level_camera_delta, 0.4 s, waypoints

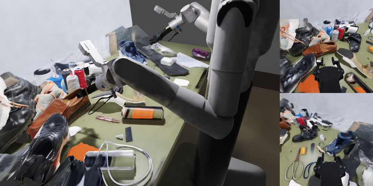R 70 399 1261, -79 61 7, 3 -7 100, 40. L -210 420 701, -61 59 54, 68 3 74, 38. Camera 581, -1 52 86, 100 1 0

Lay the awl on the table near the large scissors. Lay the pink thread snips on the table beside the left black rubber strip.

R458545476512454482498 L542562516491489486501
